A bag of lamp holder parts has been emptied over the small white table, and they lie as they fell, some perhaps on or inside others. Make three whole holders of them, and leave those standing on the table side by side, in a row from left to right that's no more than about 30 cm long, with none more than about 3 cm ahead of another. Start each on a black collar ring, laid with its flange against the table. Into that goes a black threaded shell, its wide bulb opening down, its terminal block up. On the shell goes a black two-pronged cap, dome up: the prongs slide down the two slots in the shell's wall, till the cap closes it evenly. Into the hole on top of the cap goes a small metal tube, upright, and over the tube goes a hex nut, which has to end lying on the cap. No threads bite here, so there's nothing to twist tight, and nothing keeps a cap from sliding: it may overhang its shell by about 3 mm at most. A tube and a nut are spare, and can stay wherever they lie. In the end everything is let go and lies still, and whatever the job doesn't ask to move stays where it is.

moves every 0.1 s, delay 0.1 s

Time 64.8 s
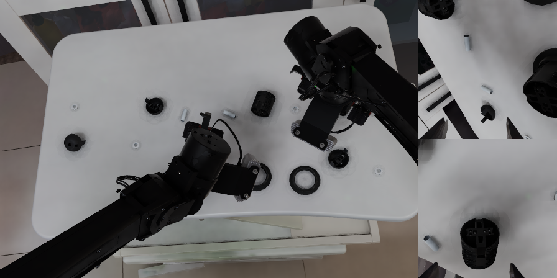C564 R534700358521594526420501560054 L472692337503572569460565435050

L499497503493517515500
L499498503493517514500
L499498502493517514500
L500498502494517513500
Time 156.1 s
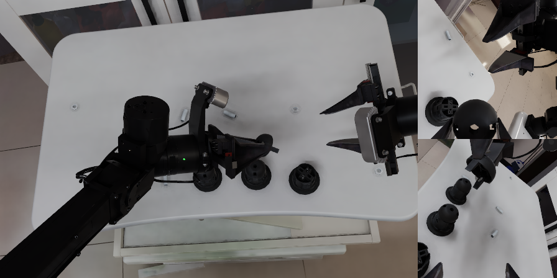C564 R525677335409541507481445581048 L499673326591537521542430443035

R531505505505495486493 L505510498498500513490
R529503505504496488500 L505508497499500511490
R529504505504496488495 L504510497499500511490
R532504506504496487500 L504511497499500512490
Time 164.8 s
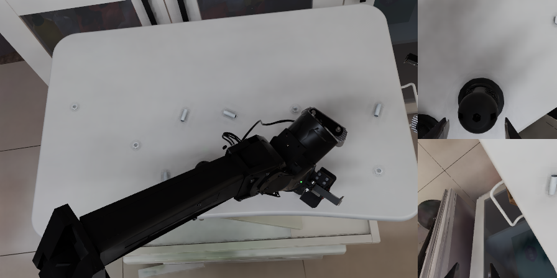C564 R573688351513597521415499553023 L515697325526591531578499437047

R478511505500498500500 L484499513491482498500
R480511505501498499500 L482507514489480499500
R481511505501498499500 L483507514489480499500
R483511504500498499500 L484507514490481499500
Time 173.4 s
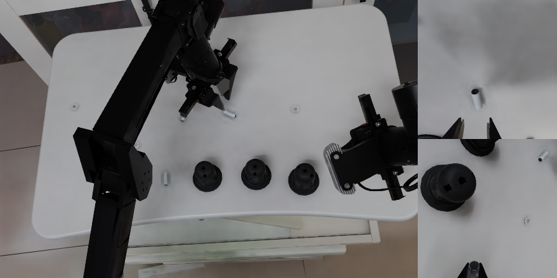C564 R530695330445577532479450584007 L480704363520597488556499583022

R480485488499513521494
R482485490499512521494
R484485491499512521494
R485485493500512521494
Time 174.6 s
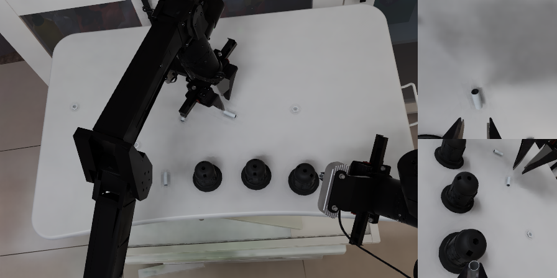C564 R522693320431553549529457586007 L480704363520597488556499583022

R496493502502501504494
R496491503503500503494
R497492502503500502494
R497492502502500503494
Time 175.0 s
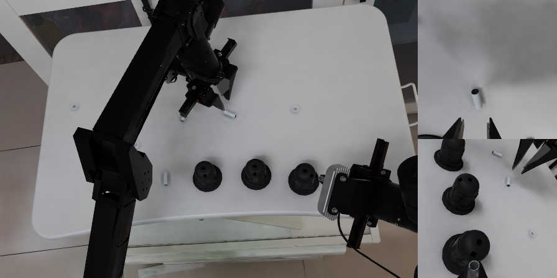C564 R522693319430551550531458585007 L480704363520597488556499583022

R497493503502500503494
R497495502
R498497500
hold
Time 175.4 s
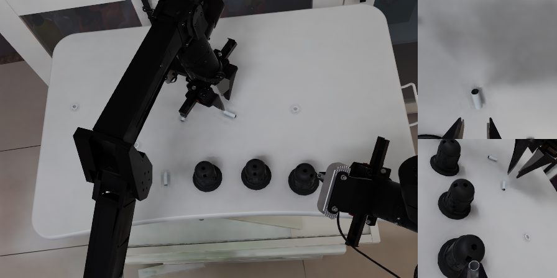C564 R521692320430549552532457584007 L480704363520597488556499583022

hold
hold
hold
R498498502502500502494
R496496504503500503494
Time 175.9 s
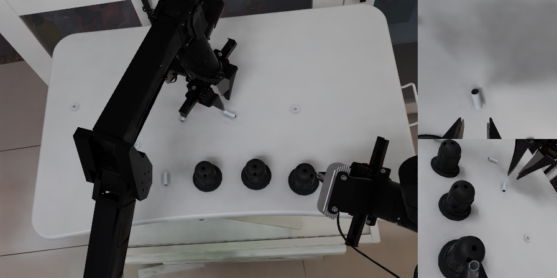C564 R521691320429548552532457584007 L480704363520597488556499583022

R495495505504500504494
R494496504504500505494
R493497504504500506494
R494497504504500505494
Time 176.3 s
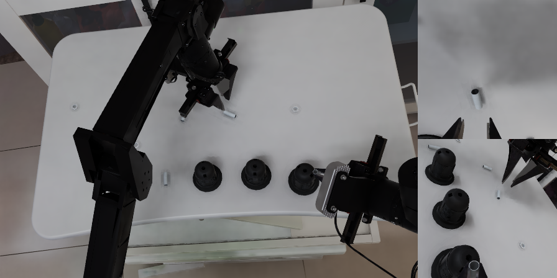C564 R519691321427542554534455582007 L480704363520597488556499583022

R494497505505500506494
R494498505505500506494
R495498504504500505494
R494496504505500506494
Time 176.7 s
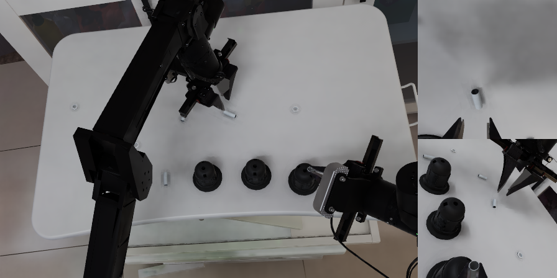C564 R517691323424535555537453580007 L480704363520597488556499583022

R494497504506500508494
R496498503504500506494
R497498502504500504494
R498502502503500504494
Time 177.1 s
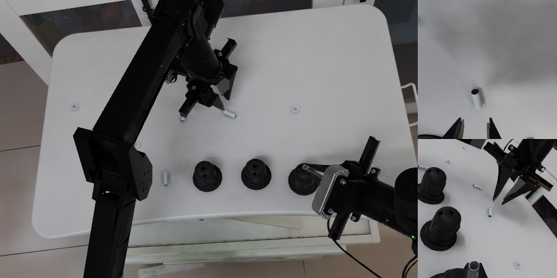C564 R515691324422526557540452578007 L480704363520597488556499583022

R498507501502500503494
R499504501502500503494
R500503501
R500504500499501500494
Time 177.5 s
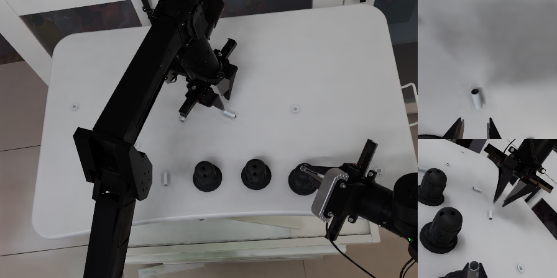C564 R515693324421522557541451577007 L480704363520597488556499583022

R501506500
R502506501
R502505502
R501503502
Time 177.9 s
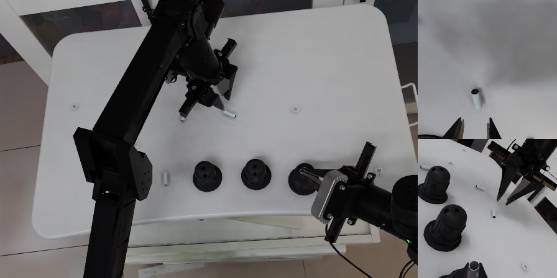C564 R514695323421523556541452578007 L480704363520597488556499583022

R502502502500501499494
R502502502
R501502502
R501502501
R501502501
R501502501499501500494
R501501501495502502494
R501501501492503505494
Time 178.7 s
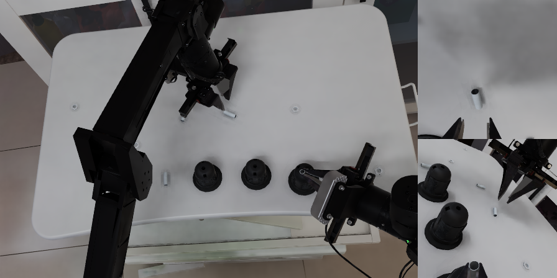C564 R515696323421524556541453578007 L480704363520597488556499583022

R501501501489504507494
R501500501488504508494
R501500502487504508494
R501500502487504508494
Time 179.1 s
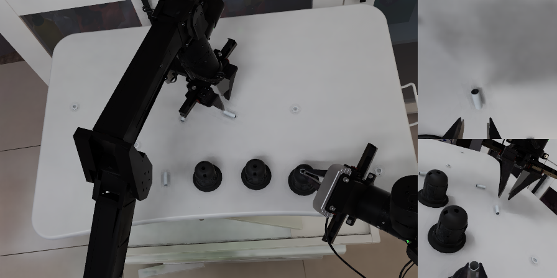C564 R515696324421524556549469582007 L480704363520597488556499583022

R501500502488504508494
R501500502488503508494
R501500503488503508494
R501501502488503508494
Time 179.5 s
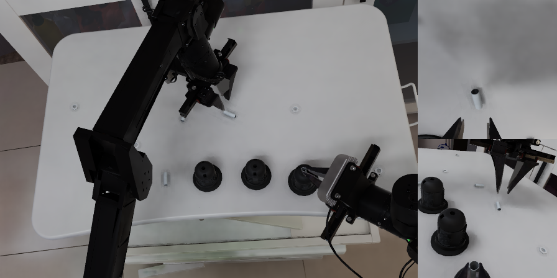C564 R515696324421524557555485582007 L480704363520597488556499583022

R501502502489503507494
R501502502491503507494
R500501502495501504494
R500500501
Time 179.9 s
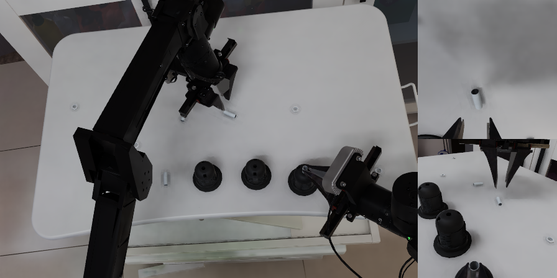C564 R516697325421525557558498581007 L480704363520597488556499583022

hold
hold
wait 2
R500500500499500500514
R500502499499500499513
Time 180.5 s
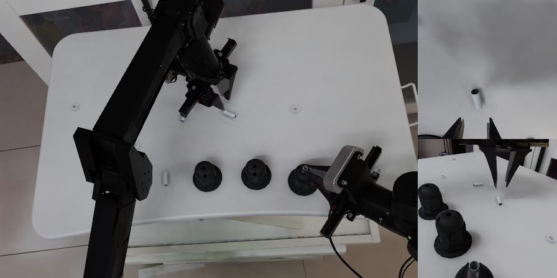C564 R516697325421524556558499582009 L480704363520597488556499583022

R501500499498500498510
R502497499497501498500
R514499500493506495500
R527505501490511492500
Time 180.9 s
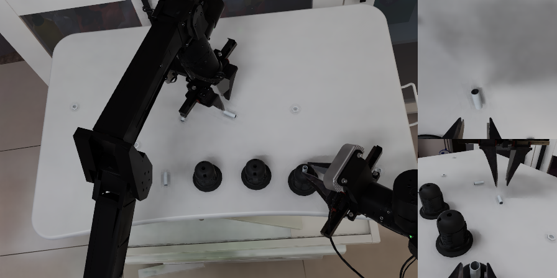C564 R516696325422527556558501581018 L480704363520597488556499583022

R535512502487515491500
R537517501487516491500
R536517500486516491500
R534516500487516490500
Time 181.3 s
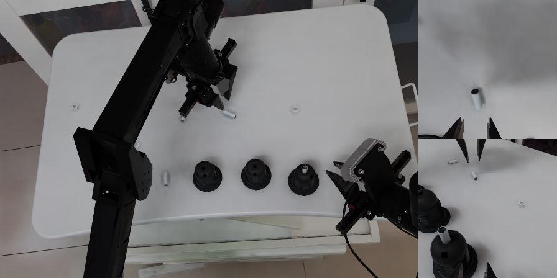C564 R530699325437544564573506568018 L480704363520597488556499583022

R530514500487516490500
R528512501488516491500
R526511501487517491506
R524509500488516492506
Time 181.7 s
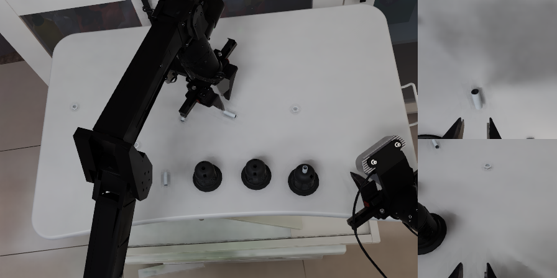C564 R540703325456560567586507551020 L480704363520597488556499583022

R516506499492511494500
R513506498492510494500
R513505499492511494500
R513504500493510494500
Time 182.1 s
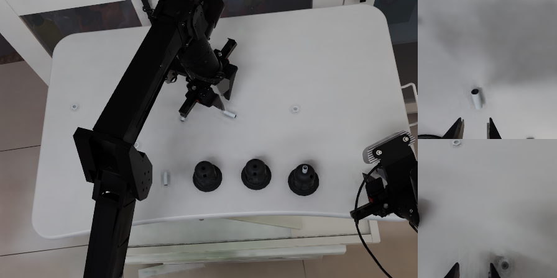C564 R545704325469569565592506538023 L480704363520597488556499583022

R512505499493510494500
R511504499493509495500
R511504498493510495500
R509503498494508495500
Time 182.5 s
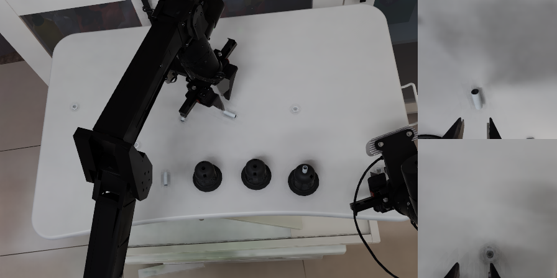C564 R547705324478575562596504529023 L480704363520597488556499583022

R507501501494508495500
R505499503493510495500
R504500502495507496500
R504501499497504497500
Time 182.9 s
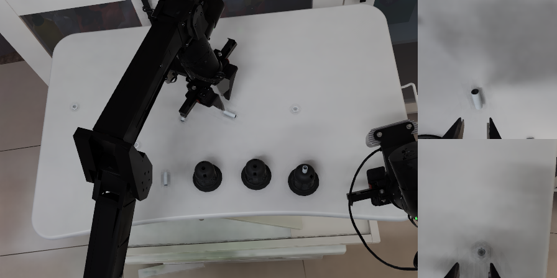C564 R549705325487580558598502519023 L480704363520597488556499583022

R504501498
R503500500
R503500500
R503500500
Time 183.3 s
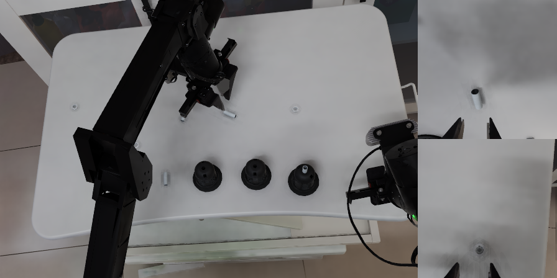C564 R549705325489582557599501517023 L480704363520597488556499583022

R502500500
hold
hold
hold
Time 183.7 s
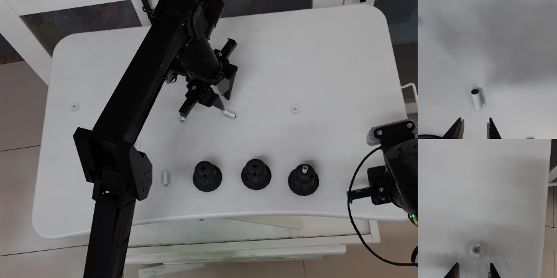C564 R550705325491582557599500517023 L480704363520597488556499583022

hold
L501503501500498500500
L502506502500496500500
L502507503501494499500
L502503503502495499500
L502501503502496499500
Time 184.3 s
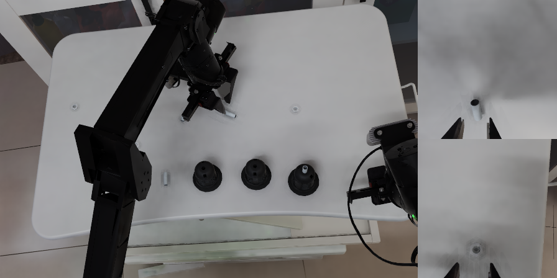C564 R550705325491582557599500517023 L480708363520597487552500585022

L502501501501496499500
L502503500500496499500
L502502500501497499500
L502501500
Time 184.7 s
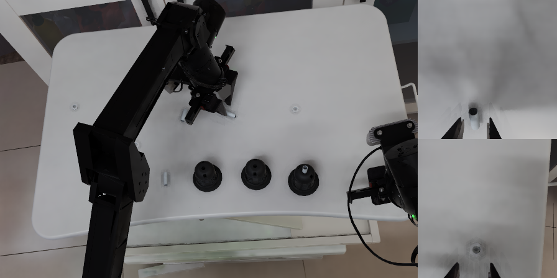C564 R550705325491582557599500517023 L480711363521597488548501588022

L502501500
L503502500501500500500
L503502500
L502501500
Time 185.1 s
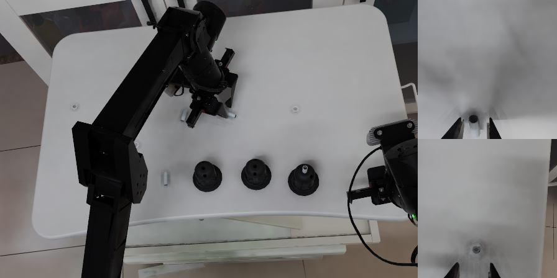C564 R550705325491582557599500517023 L481712363521597488547500588022

L501502499
L500501499500500500500
hold
L500500499499500500495
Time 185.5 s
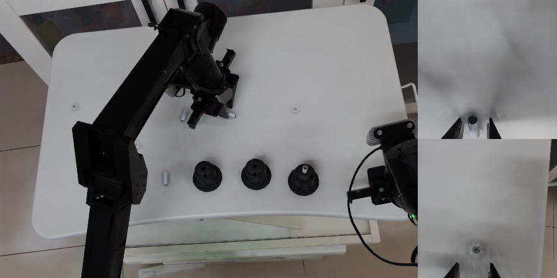C564 R550705325491582557599500517023 L481713363522597489548499588022

L500501499499500500495
L500501499500500500493
L500500500500500500495
L500500499500500501484
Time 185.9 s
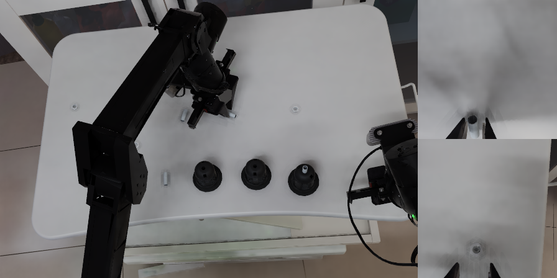C564 R550705325491582557599500517023 L481713363522597489548499588014

L500500499499500501486
L500500500500500500494
L500500500500500500494
L500500501500500500494
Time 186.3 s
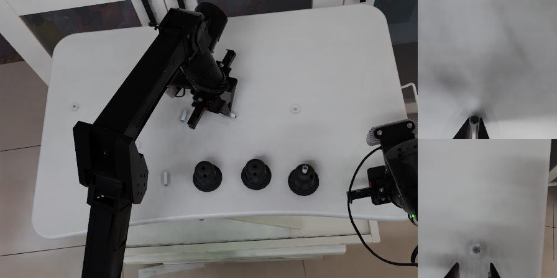C564 R550705325491582557599500517023 L481713362521597488548500588007

hold
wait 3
L500495502503501501494
L499489505506501502494
L497480499513503505494
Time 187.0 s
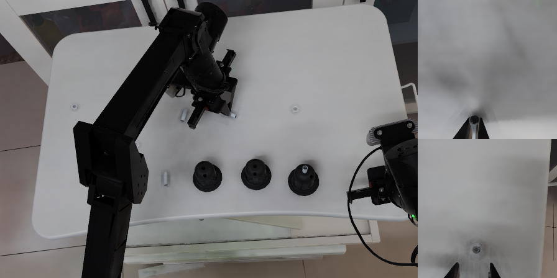C564 R550705325491582557599500517023 L481712363521597489548500588007

L496472492519505507494
L496470486522507507494
L496474484523507507494
L493480480521506508494
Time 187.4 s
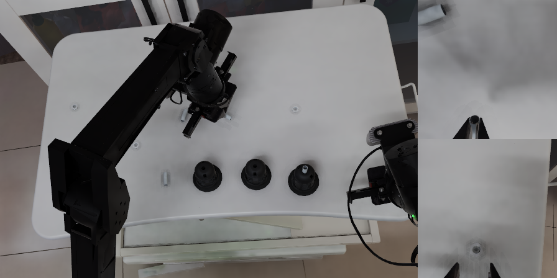C564 R550705325491582557599500517023 L479703356512599510555485582007

L493481478521506508494
L493482476521507508494
L492482476520507508494
L492484478520506507494
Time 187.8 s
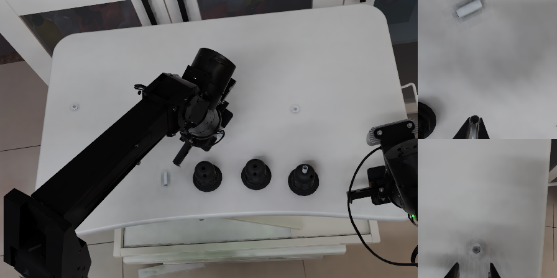C564 R550705325491582557599500517023 L475698344504595532564473572007

L493485479520506507494
L494487481521506508494
L495487483521506508494
L495488485520506508494
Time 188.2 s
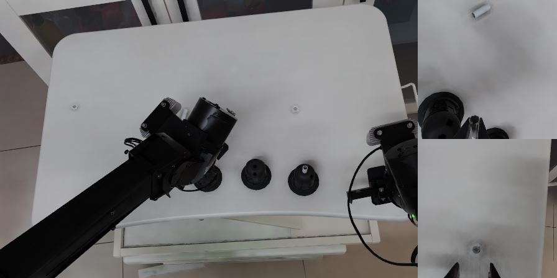C564 R550705325491582557599500517023 L473694334500585553573463558007

L495488487520505507494
L495490489521505507494
L496490490521505507494
L497489491521505507494
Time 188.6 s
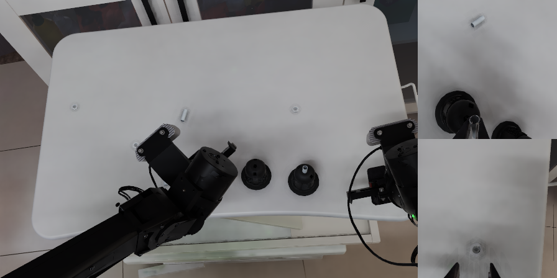C564 R550705325491582557599500517023 L471692328499572569579459545007

L498489493519505507494
L499491497514503505494
L499494498510502503494
L499497498507502503494
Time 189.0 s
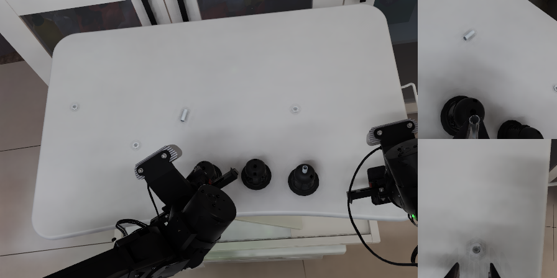C564 R550705325491582557599500517023 L470691325500557582585457530007

L499499496507503503494
L499500496507503503494
L499500496507502503494
L499498498505501502494
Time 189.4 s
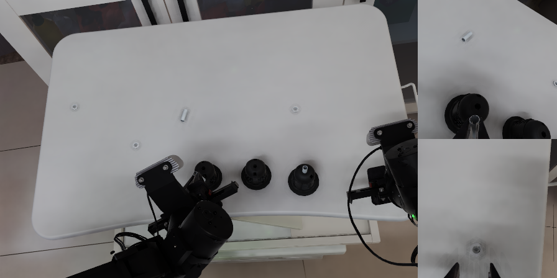C564 R550705325491582557599500517023 L470692322501552585588459524007

L499496500504500501494
L499496502
L499497502
L499497502
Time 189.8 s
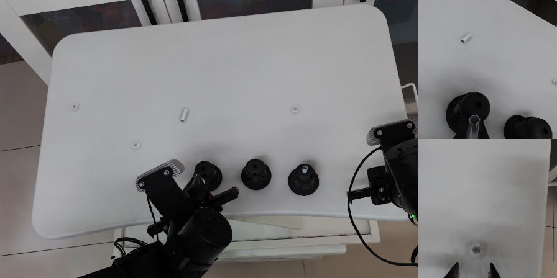C564 R550705325491582557599500517023 L470692322501550586589459522007

L499497502
L499497501
hold
hold
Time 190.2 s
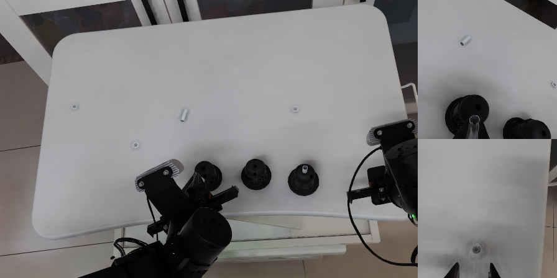C564 R550705325491582557599500517023 L470691322501549587588459522007

hold
hold
L501499503502500499494
L502497505505500498494
L503496506505500498494
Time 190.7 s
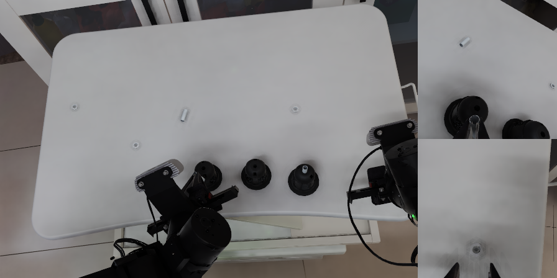C564 R550705325491582557599500517023 L470691323502547588588457521007

L503497507506500499494
L502498508507500499494
L501499506506500499494
L501498507506500499494
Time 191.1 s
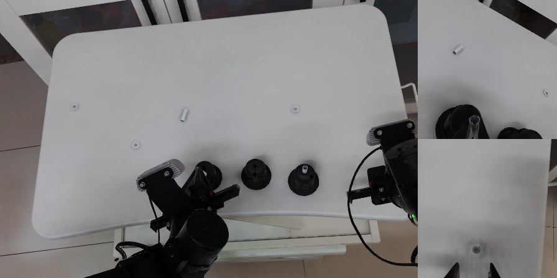C564 R550705325491582557599500517023 L471691325502540592587454518007

L501499508508500499494
L501499506506500499494
L502497506507500499494
L502498507509500499494
